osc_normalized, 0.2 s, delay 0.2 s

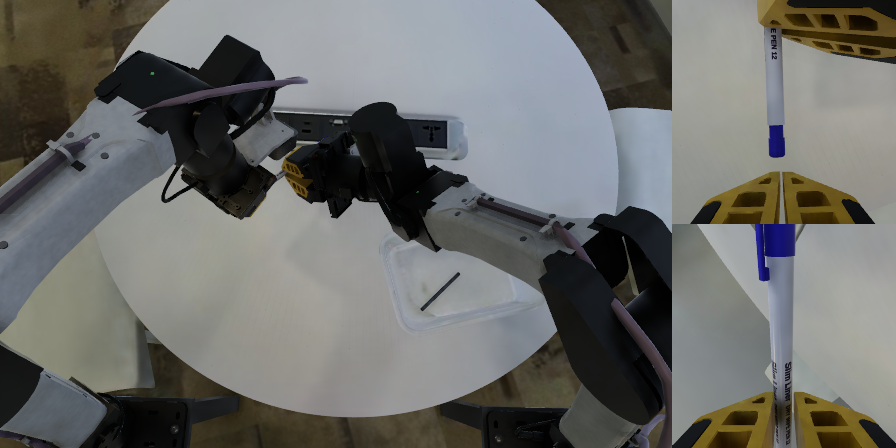R 358 71 99, 29 83 -47, -61 -22 -76, 8. L 295 125 139, 1 -9 -100, -58 -81 7, 0. Camera 71 -8 725, 31 2 -95, 3 -100 -1

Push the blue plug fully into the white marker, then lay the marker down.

[0.000, 0.000, 0.000, 0.000, 0.000, 0.000, 1.00, 0.030, -0.018, -0.017, 0.000, 0.000, 0.000, 1.00]
